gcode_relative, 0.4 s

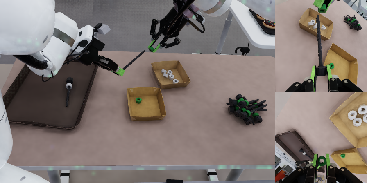R 603 36 148, -9 53 -84, -56 -73 -40, 21. L 515 169 97, 7 -79 -61, -78 -42 47, 25. Camera -256 197 709, 73 -10 -67, -7 -99 8

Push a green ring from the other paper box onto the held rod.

T1 G91 G1 X7.5 Y9.9 Z-0.3 A4.1 B3.4 C-0.1 S0.0
T2 G91 G1 X0.0 Y0.0 Z0.0 A0.0 B0.0 C0.0 S0.1
